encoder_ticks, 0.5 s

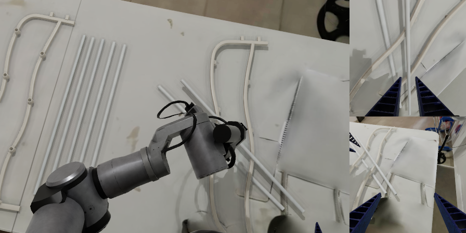R joints 50 -54 1 -132 -18 9 -68, 246 -318 152, 80 21 -56, 25 -97 -1, 103. L joints -44 16 -44 -89 30 77 -20, 401 -48 94, 32 -26 -91, 72 -56 41, 28. Camera 134 47 1162, 27 6 -96, 21 -98 0
2613,1431,2057,546,1843,2146,1273,103,1544,2229,1546,1031,2385,2919,1818,28

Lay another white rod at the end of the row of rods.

2613,1431,2057,546,1843,2146,1273,103,1529,2187,1535,1172,2376,2826,1854,29
